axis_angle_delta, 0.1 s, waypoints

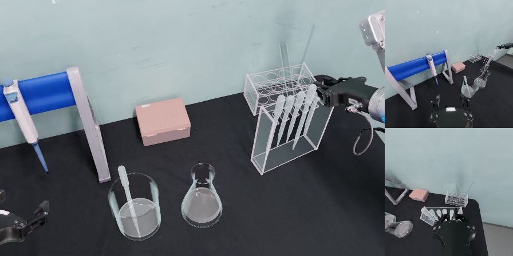R 641 -300 230, 84 22 -50, 25 -97 0, 15. L 514 256 224, 76 -40 -51, -46 -89 0, 68. Camera 166 62 799, 60 -13 -79, -22 -98 0

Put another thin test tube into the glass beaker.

right position: 0.2 0.2 -1.8; rotation: -0.30 0.95 -0.07 0.8; gripper: 1.6
left position: 0.0 0.0 0.0; gripper: 6.9
